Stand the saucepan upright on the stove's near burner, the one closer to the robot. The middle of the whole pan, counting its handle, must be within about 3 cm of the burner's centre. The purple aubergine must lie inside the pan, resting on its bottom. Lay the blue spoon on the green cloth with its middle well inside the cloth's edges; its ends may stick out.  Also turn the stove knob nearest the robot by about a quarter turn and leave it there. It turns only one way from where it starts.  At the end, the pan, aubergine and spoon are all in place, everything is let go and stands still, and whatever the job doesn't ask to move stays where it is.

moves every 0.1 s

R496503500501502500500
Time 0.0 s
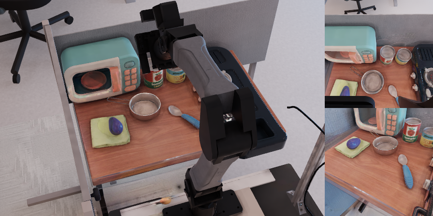C548 R501703468475571566594502533075

R492506500502504501500
R481517495501505501500
R474529489500505501500
R464548480496505500494
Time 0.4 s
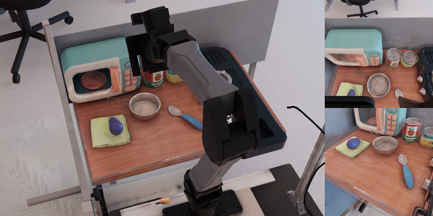C548 R493705466474568568594503534073

R459558475494505499494
R459558474494504498500
R462556477494504497500
R472552482494504496500
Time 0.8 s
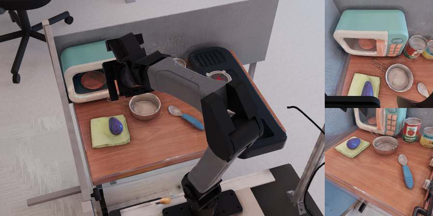C548 R477719456472571564593503537069

R479549483494503495500
R489541486495502495500
R494535488495501494500
R500528492496502495500
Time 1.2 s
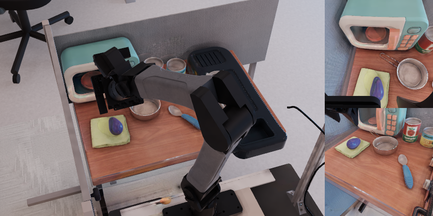C548 R471726452472574562592503538069

R504524494496502495500
R507521495497503495500
R507521495496502495500
R507522494496502495500
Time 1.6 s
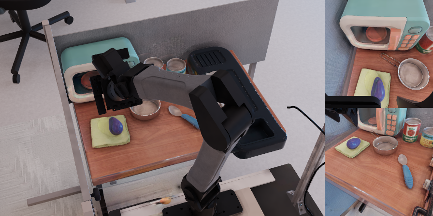C548 R470726452472573562593503538069

R507522494496502495500
R507519494496501495500
R505512496498501497500
R502504499
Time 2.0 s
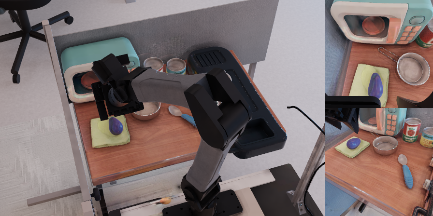C548 R472731451476576560593500537069

hold
hold
hold
R494502505502498502500
R488505509503496503500
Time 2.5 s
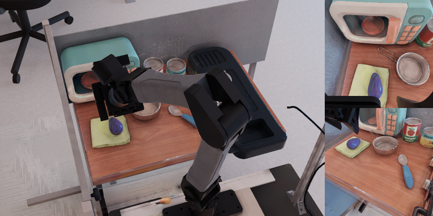C548 R472732452476576561593500536069

R486517512503495503500
R486526513503494503500
R490532509501495502500
R492532506500495501500
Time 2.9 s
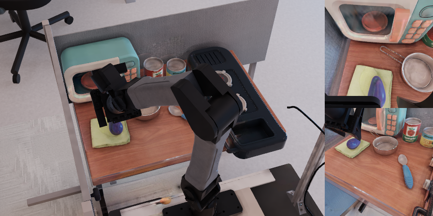C548 R470742453476576561593499538069

R494524504499496501500
R497518502499497500500
R497509502499497501500
R497504502500497501500
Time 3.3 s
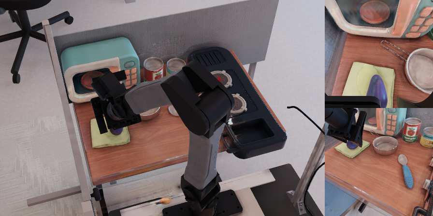C548 R470747453476576560592499538069

R497501502500497501500
R498501501499497501500
R499501500499497501500
R499502500499497501500
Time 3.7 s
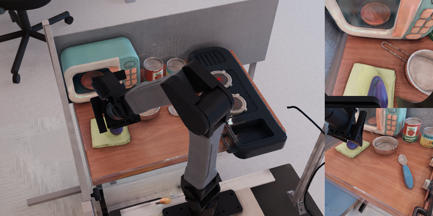C548 R469747454475576560592499539069

R499501500499497500460
R500501500499498500460
R500500500499499500470
R500500500500499500487
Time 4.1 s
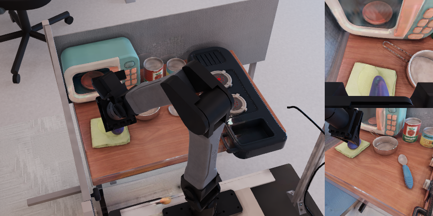C548 R469748454474576559591500541037

R500500500500500500488
R500500500500500500488
R501496496498495498490
R503493491496489496490
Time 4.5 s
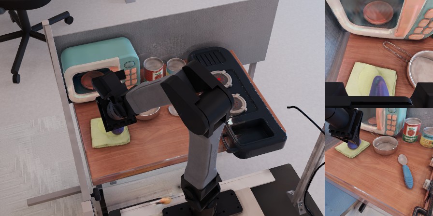C548 R469748454473576559591500542037

R502481488496479496490
R502468485495471496490
R506454496498461499490
R508441511502453503490
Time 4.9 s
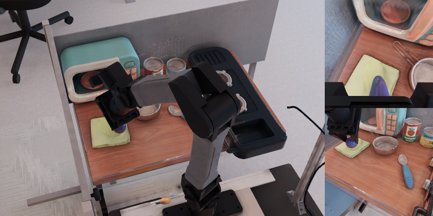C548 R471742453461580546576500565037

R519452528505454505490
R528468535505457504490
R532488530503463501490
R530501526499469499490
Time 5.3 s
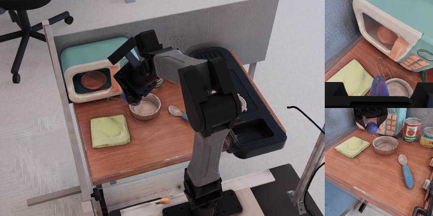C548 R483733470445576535552498585037

R522505518498475499490
R517502515498481500490
R511497512499487500490
R508494511500493500490
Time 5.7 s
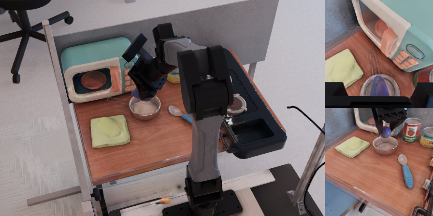C548 R489736477441576525539500592037

R503493506500496500490
R501493501
R499493499
R499493499
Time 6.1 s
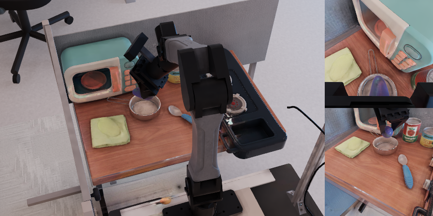C548 R490736478440576524536499593037

R499493500
R499493500
R499494500
R500497499
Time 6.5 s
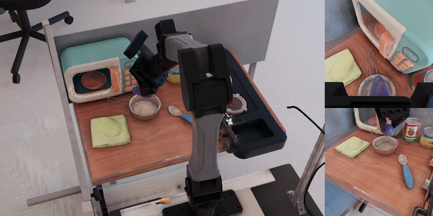C548 R490734478440576524536499593037

R500500498
hold
hold
hold
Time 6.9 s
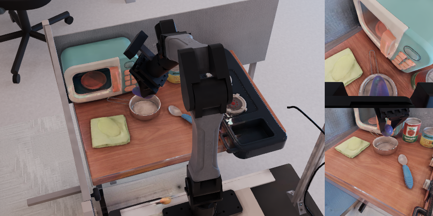C548 R490734477440577523536500593037

hold
R500504505502500501490
R500508509504500501490
R501518511504500501490
R503527512505500501490
R504534507503500501490
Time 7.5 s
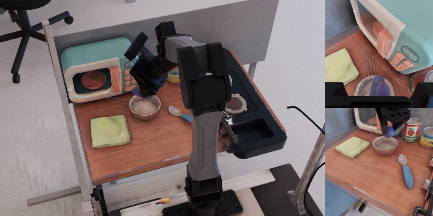C548 R490738480439576524536499593037

R504538501501501500490
R502532498500500500490
R502525497500500500490
R501515499
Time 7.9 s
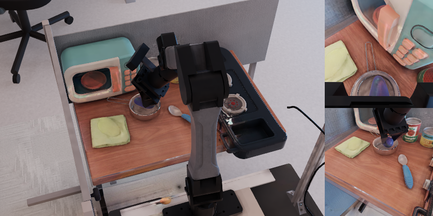C548 R491747478440577522536502593037

R501510500
R501507500
R501507499
R501508499
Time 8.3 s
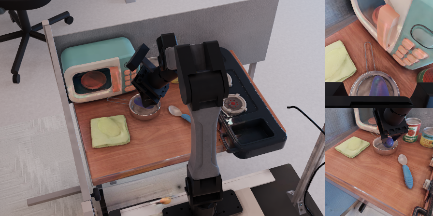C548 R491747479440577522536501593037

R501508498
R501506499
R501504500
hold
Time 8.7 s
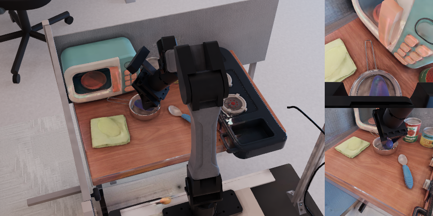C548 R491749478440576523536500593037

hold
hold
hold
hold
hold
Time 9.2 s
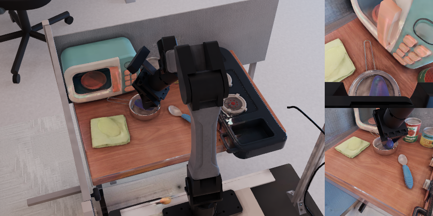C548 R491749479440576523536500593037

R500500499499500500515
R500500499499500500515
R502495493497500499513
R503490488494500498500
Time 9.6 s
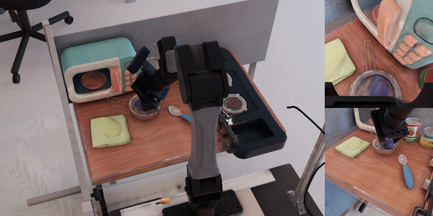C548 R491749478440576523536501593052

R509476488494503495500
R514461490495505491500
R513448495502507479500
R511440496509509468500
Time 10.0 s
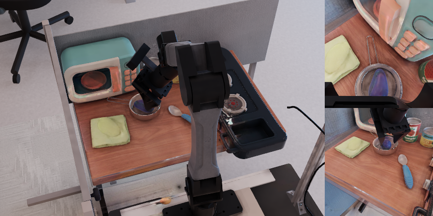C548 R494743476448583521538501592052

R501451485510507467500
R492467473508506472500
R496482472504505480500
R500488477502504486500
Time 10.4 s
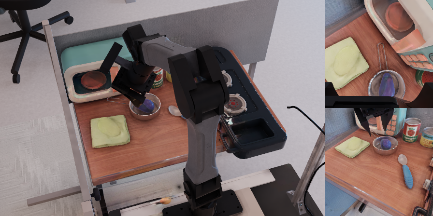C548 R486735470467591526533485593052

R505490485502504491500
R509489490502505494500
R510489493502505496500
R508488494502504497500
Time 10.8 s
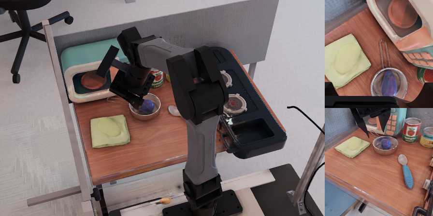C548 R486735468471592527534484593052

R507488494502503497500
R507488494501503498500
R505489494501502498500
R503494496
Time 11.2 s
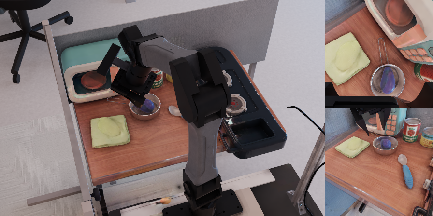C548 R488733467473592529536482592052

R501498498
hold
hold
R498500502
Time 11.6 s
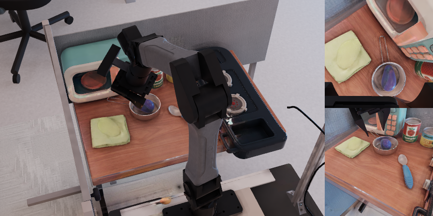C548 R489732466475592528536482592052

R498499502
R498500502
R498499502
R498499502
R498499502
R498499502
R498499502
R498499502
R499499502
R499499502
R499500502
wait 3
R494506504502493501472
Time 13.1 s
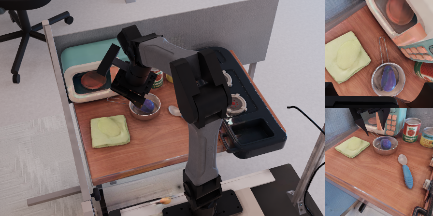C548 R488732467474592529536482592045

R489511507505486502472
R488523507505484502485
R488536504504484502506
R493547499500488501500
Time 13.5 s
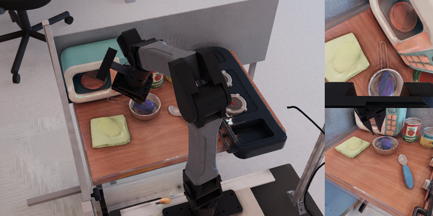C548 R486735469471591531527477593024

R495550499498492500500
R498541498498494500500
R500532496497496500500
R500521495498497501500
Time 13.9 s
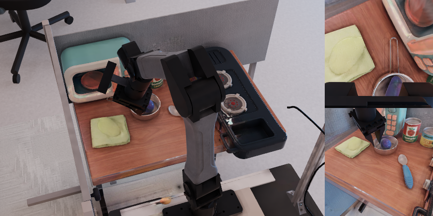C548 R486746469471592527522479595022

R501517495498497501500
R501518493498497500500
R502518492497497500500
R502518491497497500500
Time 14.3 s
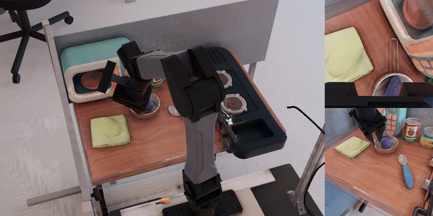C548 R485746469469591528522478595022

R503518491496498499500
R503516491496498499500
R505514492496499498500
R503507495
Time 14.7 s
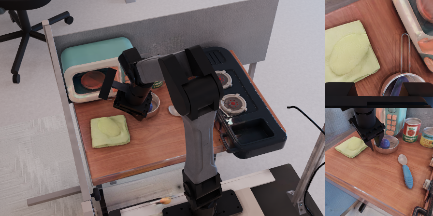C548 R486751467470593523520482596022

R499498500
R498495502
R499495502
R499495502
R498496502
R499496502
R499496502
R499496502
R499496502
R499496502
R499496502
R499496502
R499496502
R499496502
R499496502
R499497502
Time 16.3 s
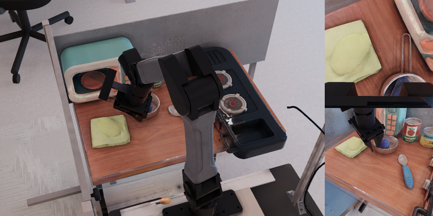C548 R486751467470592523519482596023

R500497502
R500498501
hold
hold
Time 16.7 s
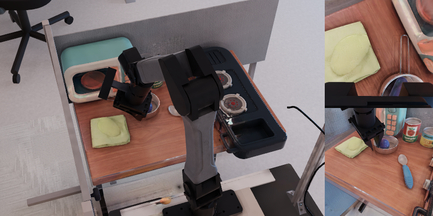C548 R486750467469592524519482596023

hold
hold
R501501500500500499477
R501501500500500499477
R501501500500500500490
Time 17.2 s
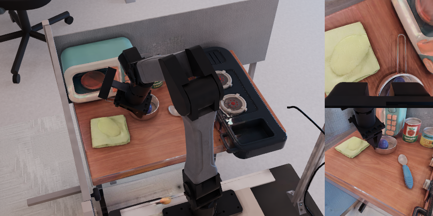C548 R486750467469592524519481596005

R501501500500500499495
R501501499500500499495
R501501499500500499495
R503497494498501499495
R505493488497501498495
R508481480495503497495
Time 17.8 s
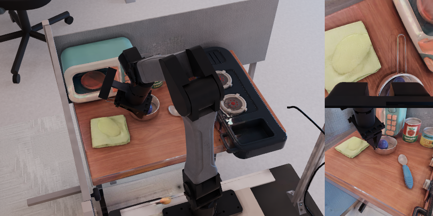C548 R486749466470593523519483597005

R510470475495505496495
R512454476496513497495
R512444477498520497495
R527446489501524499495
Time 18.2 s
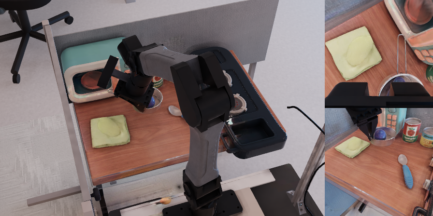C548 R488734461471592526529483594005

R542455498503526500495
R563477501500528499495
R578494503498529497495
R582504502496529497495
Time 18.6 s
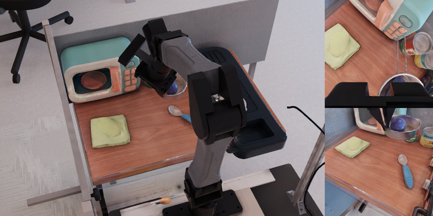C548 R506723465478590538555480581005

R580509500496527497495
R578513497495526497495
R577513496495525498495
R571512498496522498495
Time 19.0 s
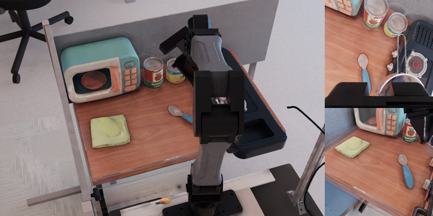C548 R533723467491590543578479559005

R565512501496521499495
R550519505498515499495
R540524511499512499495
R524531511500506499495
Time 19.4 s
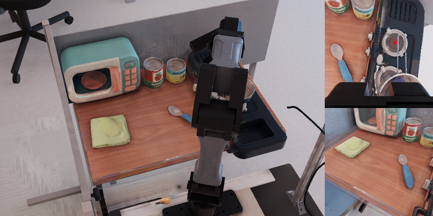C548 R549726466500591542588480544005

R514538510
R505539502497500500495
R502538495495500500495
R502527497496500500495
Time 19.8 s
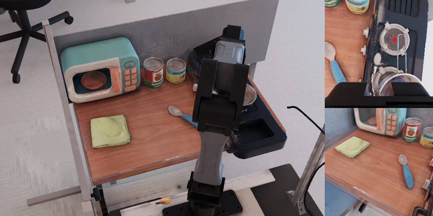C548 R551733466500591541588481543005

R503520499
R503516500
R503516500
R503516499
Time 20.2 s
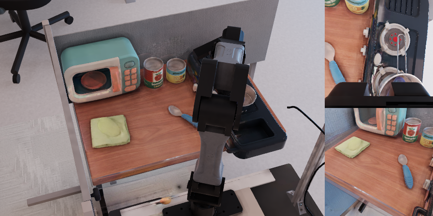C548 R551734467500591542588480543005

R503516498497500499495
R502514497497500500495
R501509498
R501503500
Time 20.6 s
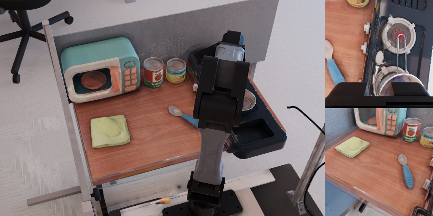C548 R551738466500592539588482543005

hold
hold
hold
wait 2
R500500499500500500520
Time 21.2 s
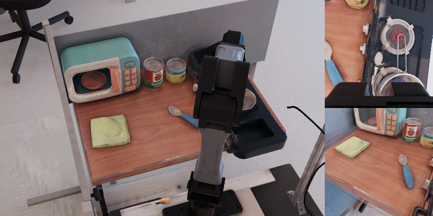C548 R551738467500592539588481543006

R500500499500500500520
R500500499500500500518
hold
hold
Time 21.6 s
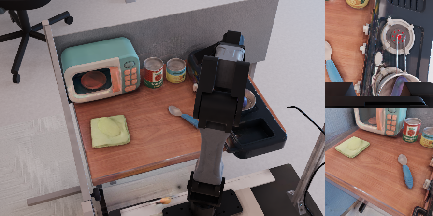C548 R551738467500592540588481543025

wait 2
R497495493497500500500
R495490487494500501500
R491476480491498501500
R489462475489496501500
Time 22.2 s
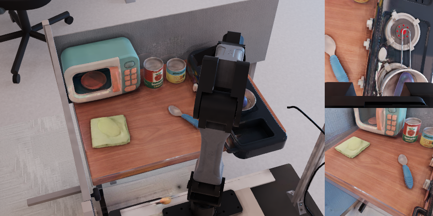C548 R550737463499594534588485545025

R484449482487485499500
R479445487485475498500
R471468491484471498500
R467499490481472498500
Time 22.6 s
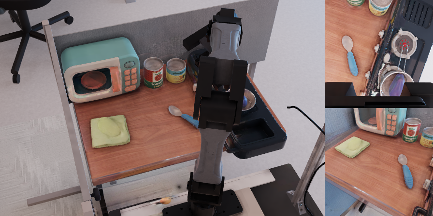C548 R545722465495596528576486563025

R468524482479478499518
R471529480480483499518
R480519482486489499509
R486515483489493499500
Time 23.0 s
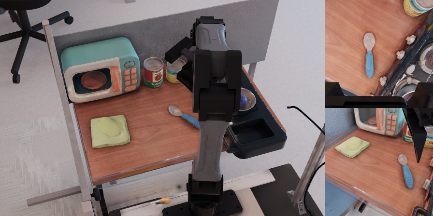C548 R536730462492599513564496577043

R493509487492496499500
R496506489493498499500
R498504491494498499500
R498503491495498499500
R498503491495498499500
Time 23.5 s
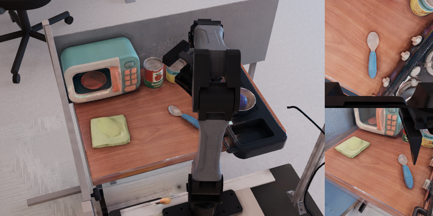C548 R535731461492599510563497578043

R498503491495499499500
R498502493495499499500
R499501495496499500500
R499500497
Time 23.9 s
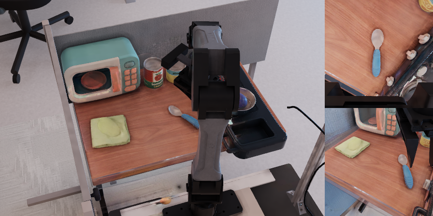C548 R535732459492600505562501579043

hold
R500498502
R500498503
R500498504
R500498503
R500498503
R500498503
R500498503
R500498503
R500498503
R500498503
R500498503
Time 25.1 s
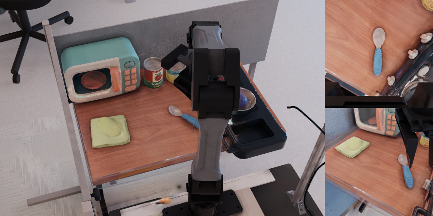C548 R535732459492600504561501579043

R500498502
R500499502
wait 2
R492502510506500505500
R484503519511500510500
R475506528518501517500
